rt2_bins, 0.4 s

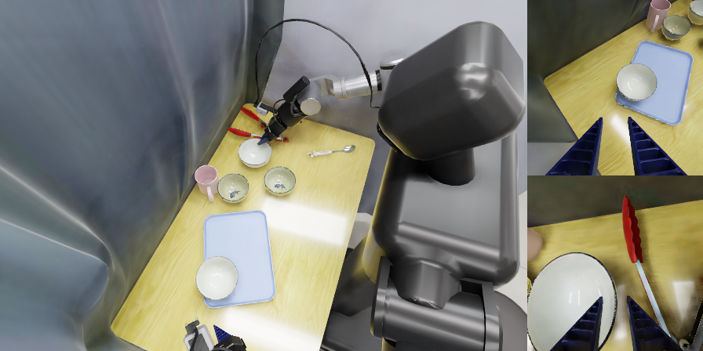R 479 -312 56, 60 28 -75, 8 -95 -29, 31. L 320 361 247, 59 -45 -67, -60 -80 -1, 33. Camera 188 351 997, 20 -47 -86, -92 -38 0

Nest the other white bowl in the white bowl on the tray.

0 128 128 127 128 128 128 186 128 128 128 128 128 128 176
